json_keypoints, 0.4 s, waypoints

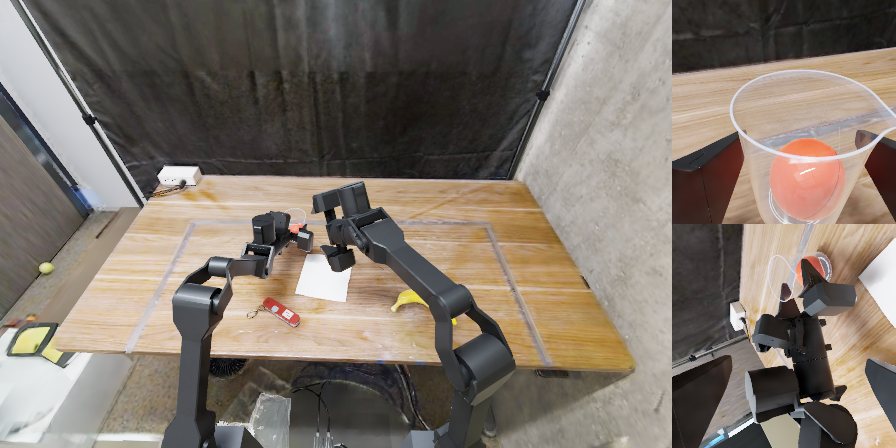R 448 31 220, 58 57 -57, -54 -25 -80, 86. L 609 127 76, 91 -32 -28, -33 -94 -1, 68. Camera -87 -27 790, 70 2 -71, 2 -100 -1
{"right": {"points": [378.3, -37.7, 289.4, 477.0, 44.5, 262.9, 419.5, 18.1, 178.1]}, "left": {"points": [499.9, 164.7, 109.8, 594.2, 85.4, 75.8, 623.3, 168.3, 76.5]}}

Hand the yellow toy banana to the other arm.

{"right": {"points": [378.9, -37.7, 288.8, 476.5, 45.9, 262.5, 419.5, 18.7, 177.5]}, "left": {"points": [500.2, 165.2, 102.0, 595.0, 88.5, 67.6, 622.5, 165.2, 68.7]}}
